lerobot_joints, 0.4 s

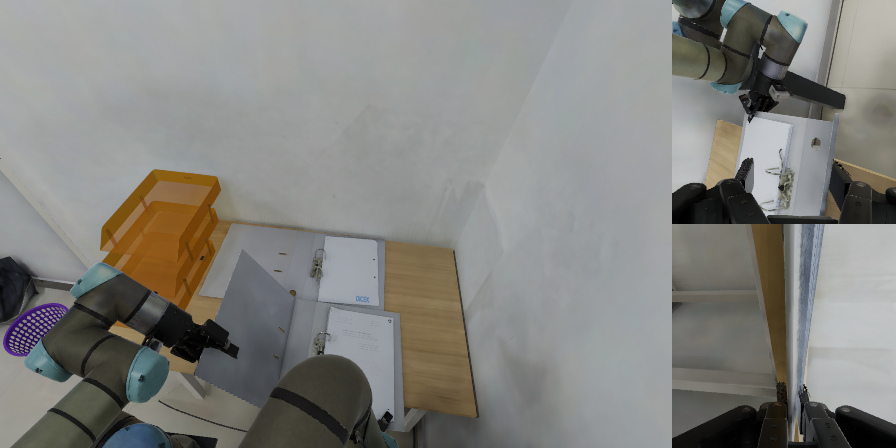R joints 158 -50 157 -148 -162 -128, 171 -205 4, 80 -57 -19, 16 -11 98, 10. L joints 76 -131 143 -108 -137 -21, 199 193 245, -12 -72 -69, -13 70 -70, 64. Camera -62 -56 986, 69 4 -73, 10 -99 4
{"right_j1.pos": 157.8, "right_j2.pos": -49.8, "right_j3.pos": 157.1, "right_j4.pos": -148.1, "right_j5.pos": -162.5, "right_j6.pos": -128.5, "right_grip.pos": 11, "left_j1.pos": 75.6, "left_j2.pos": -131.3, "left_j3.pos": 143.2, "left_j4.pos": -108.2, "left_j5.pos": -136.6, "left_j6.pos": -21.2, "left_grip.pos": 73}

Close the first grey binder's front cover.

{"right_j1.pos": 157.8, "right_j2.pos": -49.8, "right_j3.pos": 157.1, "right_j4.pos": -148.1, "right_j5.pos": -162.5, "right_j6.pos": -128.5, "right_grip.pos": 0, "left_j1.pos": 69.1, "left_j2.pos": -132.4, "left_j3.pos": 142.6, "left_j4.pos": -112.7, "left_j5.pos": -134.5, "left_j6.pos": -30.1, "left_grip.pos": 73}
